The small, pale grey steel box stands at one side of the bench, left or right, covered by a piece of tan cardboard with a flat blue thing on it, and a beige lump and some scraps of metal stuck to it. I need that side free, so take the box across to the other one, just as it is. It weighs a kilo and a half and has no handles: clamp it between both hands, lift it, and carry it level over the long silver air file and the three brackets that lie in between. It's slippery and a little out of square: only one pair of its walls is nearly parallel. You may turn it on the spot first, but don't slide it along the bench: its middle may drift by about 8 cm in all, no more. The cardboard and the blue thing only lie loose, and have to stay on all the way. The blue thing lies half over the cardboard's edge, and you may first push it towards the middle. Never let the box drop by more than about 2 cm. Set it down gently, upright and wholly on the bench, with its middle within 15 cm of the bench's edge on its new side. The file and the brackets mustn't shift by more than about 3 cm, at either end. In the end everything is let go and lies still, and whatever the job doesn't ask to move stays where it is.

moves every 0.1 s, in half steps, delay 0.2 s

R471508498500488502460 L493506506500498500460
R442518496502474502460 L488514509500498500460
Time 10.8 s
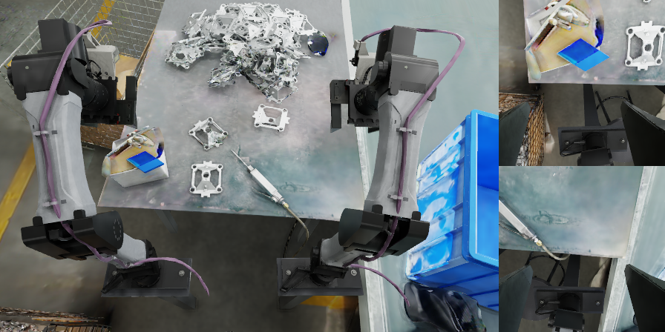C561 R560645358496589545600503502087 L425643358501588547600500499087

R436518496505472503460 L486516511502496500460
R426510491507468505466 L483516514504496501470
R420506489511464506475 L483514514504496501478
R426506489510466506491 L484510510504498501493
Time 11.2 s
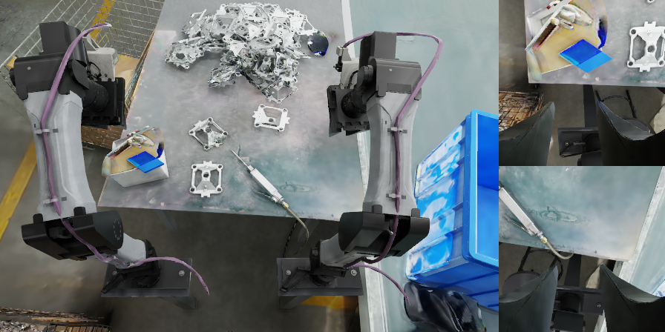C561 R552650358491590543599504513022 L423646360500589546600499501025

R426510488508466507500 L484508510504498501500
R420512491510464506500 L482512512506498501500
R426510489507466505500 L486510511506498501500
R426512488508464507500 L486512509
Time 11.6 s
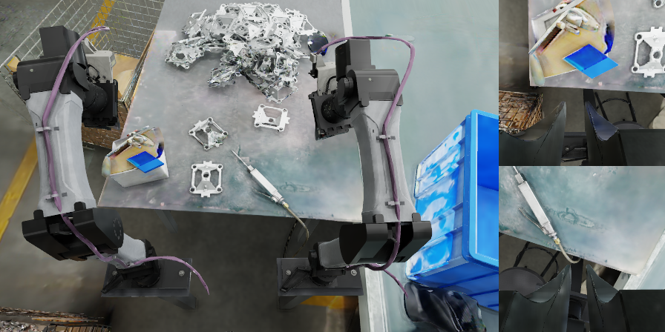C561 R538654357480589542594506533014 L420650362498589546600499505018

R422512488510462506500 L486510511506500501500
R430510487508466507500 L486508511506500501500
R427512485508464507500 L488510511506500501500
R422514488508464508500 L486512513506500501500
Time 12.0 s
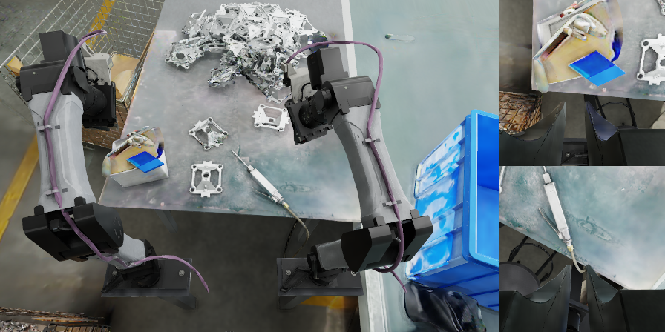C561 R528657356472588539588507547014 L418653363497589546600499507018

R428512487508466508500 L488512511506502501500
R427512485506464509500 L486512511506500501500
R421516486506462509500 L484516512506500501500
R428516487506464507500 L488512511506502501500
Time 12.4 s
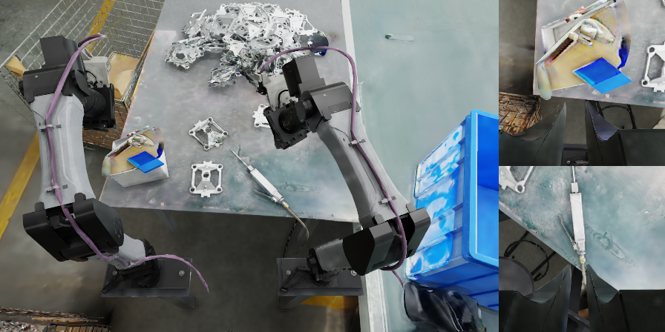C561 R515661355462585536577507563014 L415657366496588547600500509018

R425524486504464507500 L488514511506502499500
R420530489503462505500 L486516513506502501500
R428530489501464506500 L488514511506502501500
R426532488501464506500 L488516511506502499500
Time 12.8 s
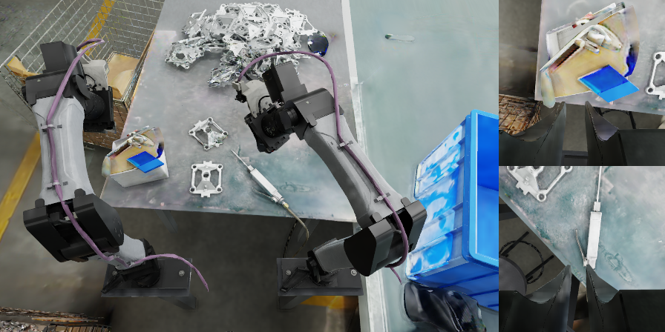C561 R505663354454583533566507575014 L413661367495588548599500511018

R422530488501462506500 L486518513506500501500
R425528486501464506500 L488518513
R425530486501462506500 L488520513
R421530486502460508500 L485522514504500499500
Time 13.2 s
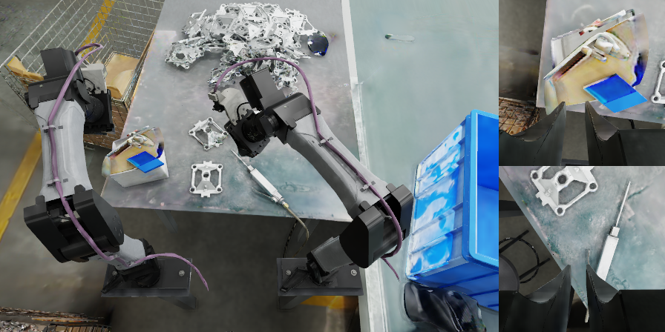C561 R493668354448581525552507585014 L411665369494587549599500512018

R425528486502464508500 L485522514
R423530484502462508500 L485528514504500499500
R419528485504460509500 L485532516
R425526486502462508500 L486528513
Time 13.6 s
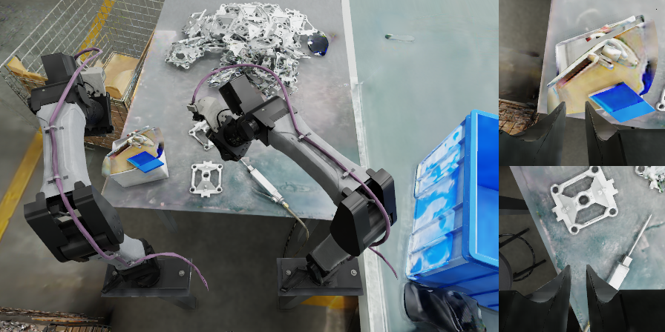C561 R482673353442580517537507592014 L408669371493586550599500514018

R423526486502462510500 L486530513502500500500
R416518490505460513500 L485532518
R418508491507462515500 L486530513
R414506490507460515500 L486532513502500498500
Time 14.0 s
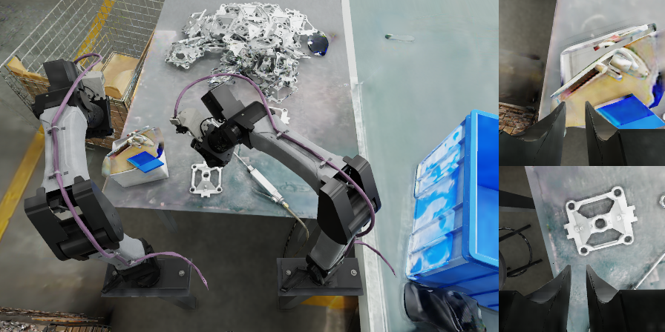C561 R471681351439579506521508597014 L406674372492586551599500516018

R408508491507460515500 L485532516502500500500
R414506492505462515500 L487530515
R414512490505460515500 L486534513502500500500
R414508492506462517500 L485534514504498499500
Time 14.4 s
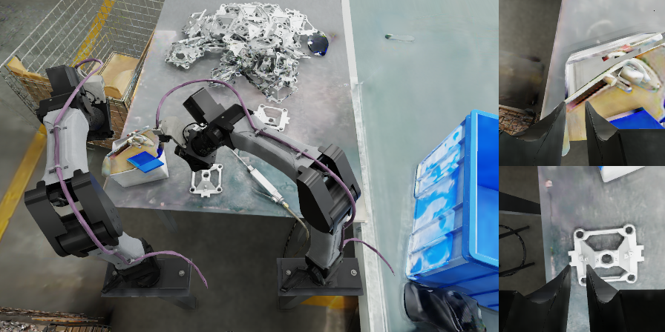C561 R460686350436577496503508600014 L404680374491586551598500517018

R416506492506462517500 L486532511
R439498491505472515500 L491522506
R447496491505474515500 L492518508
R449492493505478515500 L492514510
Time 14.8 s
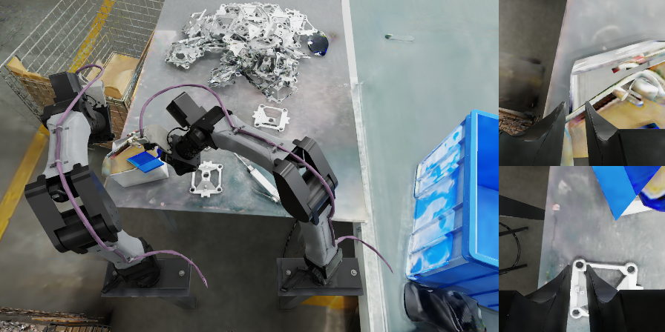C561 R450690350435575487488507599014 L402685375490586551598500519018

R445494493503478514500 L492516510
R451498492503480512500 L493516508502500498500
R459496492502482510500 L496512509
R465494491502484510500 L496510509
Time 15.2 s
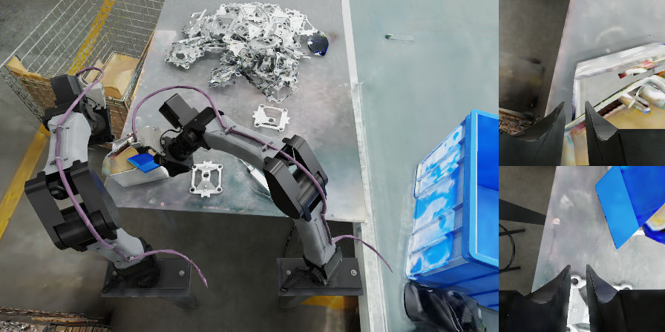C561 R444692350433572483480505598014 L400687376490585551598500520018

R465492491500484510500 L495510507
R465494489500484510500 L495510507
R467496489500484508500 L495510507
R473496488499486506500 L497508507
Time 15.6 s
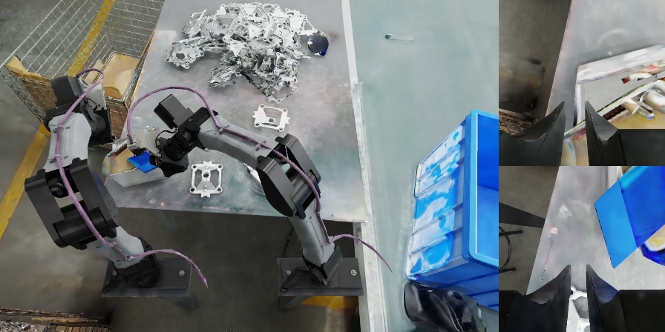C561 R442692350433571480476504597014 L400689377489585551598500520018

R477492489499488506500 L497506507
R482490492500490508500 L499504506
R482490492499492506500 L499502506
R484490491499492506500 L499502506
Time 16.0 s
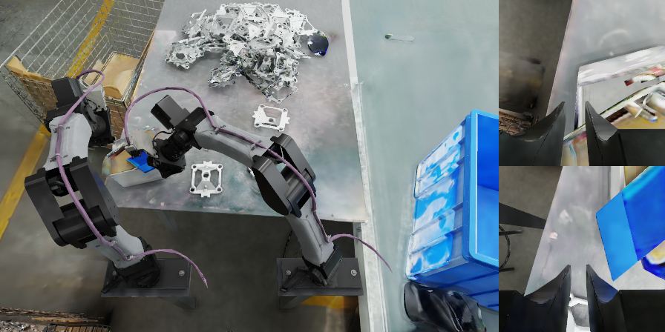C561 R440693349433571478473504596014 L400689377489585551598500520018

R484490493499494506500 L499502504
R488492492499494504500 L499502504
R491496496
R495498497
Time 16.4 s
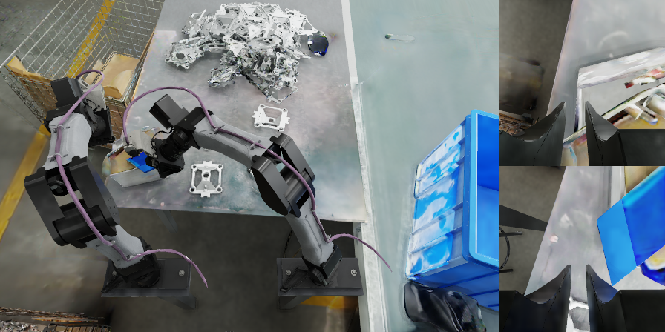C561 R439692349432570477471503596014 L399690377490585552598499520018

hold
hold
hold
hold
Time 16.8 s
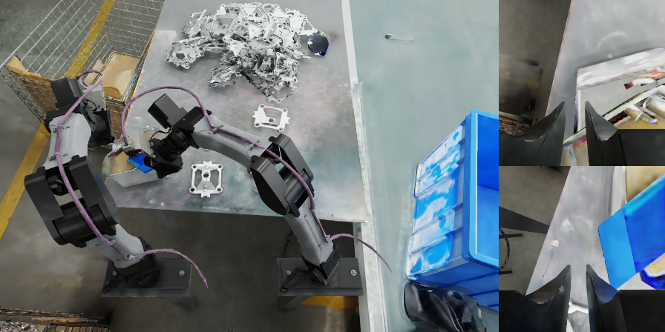C561 R438692348432569476470504595014 L399690378491585552598499519018

R497500507502502502500 L500498500
R495500513504504501500 L502500498500502502500
R491500516506504501500 L502500498498504500500
R490500521507506503500 L503502495498506500500
R487500523509508502500 L505504495496506501500
R485500524508508500500 L505504493496506499500
R484502522506508499500 L505506493496508499500
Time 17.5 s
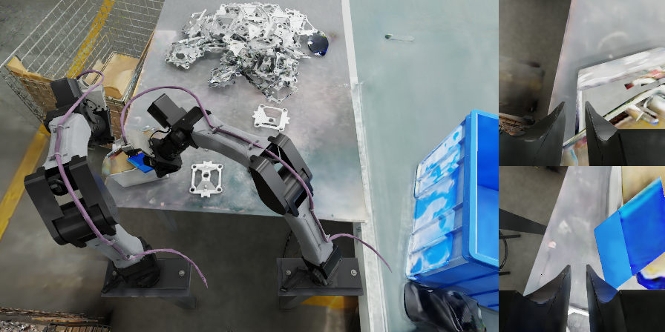C561 R437692350431568477470501595014 L399690378491585552598500517018

R482502522504508499500 L507506492496508499500
R482500522504506499500 L505504493496508499500
R484500522502506500500 L507504492495506497500
R491502516502506498500 L505504493495504497500
